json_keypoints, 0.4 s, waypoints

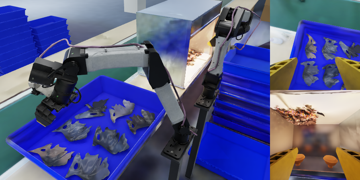R 103 -469 230, 83 -2 -55, 0 100 -4, 94. L 372 498 217, 49 13 -86, 26 -97 0, 93. Camera -174 795 686, 46 -68 -56, -83 -56 -1
{"right": {"points": [3.0, -466.3, 296.1, 102.7, -526.4, 231.8, 103.0, -412.2, 227.3]}, "left": {"points": [313.6, 482.9, 320.4, 386.9, 443.6, 217.0, 357.8, 552.7, 216.6]}}

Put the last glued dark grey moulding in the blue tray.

{"right": {"points": [3.0, -466.3, 296.2, 102.7, -526.4, 232.0, 103.0, -412.1, 227.4]}, "left": {"points": [315.8, 484.1, 314.7, 388.1, 444.2, 210.5, 358.0, 554.5, 210.1]}}
